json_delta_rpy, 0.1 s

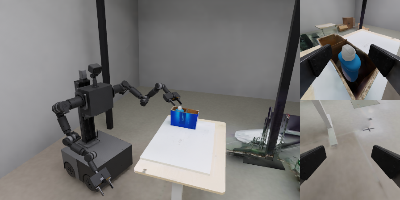R 614 -405 -287, 71 -1 -70, -4 -100 -2, 86. L 756 431 212, 84 -43 -34, -46 -89 -1, 69. Base. Camera 1592 -1186 911, -55 76 -34, 81 59 0

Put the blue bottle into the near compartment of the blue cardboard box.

{"left": {"position": {"x": -9.9, "y": 5.2, "z": 11.5}, "rotation": {"roll": -0.1, "pitch": -0.1, "yaw": -0.1}, "grip": 0.92}}
